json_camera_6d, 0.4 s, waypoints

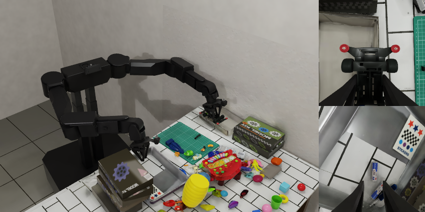R -77 252 1657, 20 94 27, -33 33 -89, 30. L 322 60 1950, 27 93 27, -76 37 -54, 40. Base. Camera 1225, 0 -83 -56
{"right": {"position": [-0.077, 0.252, 1.657], "rotation": [0.924, -0.086, -0.373, -0.327, 0.327, -0.886], "gripper": 0.030}, "left": {"position": [0.322, 0.060, 1.950], "rotation": [0.595, 0.060, -0.801, -0.758, 0.371, -0.536], "gripper": 0.040}, "base": [0.000, 0.000, 0.000]}

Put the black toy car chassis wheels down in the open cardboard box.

{"right": {"position": [-0.077, 0.273, 1.658], "rotation": [0.922, -0.067, -0.381, -0.339, 0.339, -0.878], "gripper": 0.031}, "left": {"position": [0.362, 0.052, 1.987], "rotation": [0.629, 0.037, -0.776, -0.723, 0.393, -0.568], "gripper": 0.033}, "base": [0.000, 0.000, 0.000]}
